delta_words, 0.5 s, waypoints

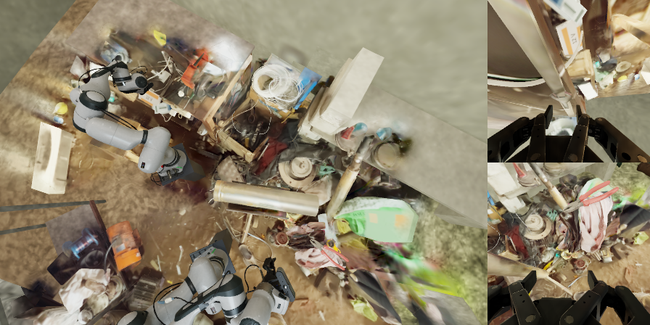R 165 1004 -362, 43 88 20, 45 -1 -89, 89. L -820 1368 841, -53 68 51, -70 -1 -72, 46. Camera 1394, 0 99 14, 100 0 0

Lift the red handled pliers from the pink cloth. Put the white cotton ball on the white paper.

R right 61 down 1 away 8 tipnear 3 ccw 24 tipleft 3 L right 13 up 45 near 6 tipnear 2 ccw 1 tipright 2 open 1
